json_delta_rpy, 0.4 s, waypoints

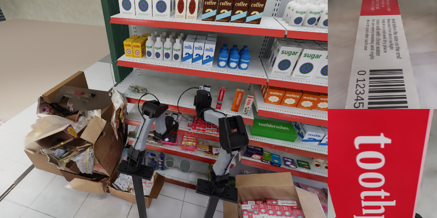R 442 -81 289, 99 -1 -16, -1 -100 1, 40. L 451 98 20, 94 -14 -32, -14 -99 0, 31. Camera -564 -102 914, 77 22 -60, 27 -96 0

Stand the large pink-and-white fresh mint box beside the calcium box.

{"right": {"position": {"x": -2.5, "y": 1.4, "z": -12.0}, "rotation": {"roll": -0.5, "pitch": 1.4, "yaw": 0.9}, "grip": 0.55}, "left": {"position": {"x": -31.6, "y": 1.4, "z": 20.0}, "rotation": {"roll": 0.2, "pitch": 0.4, "yaw": -0.1}, "grip": 0.24}}
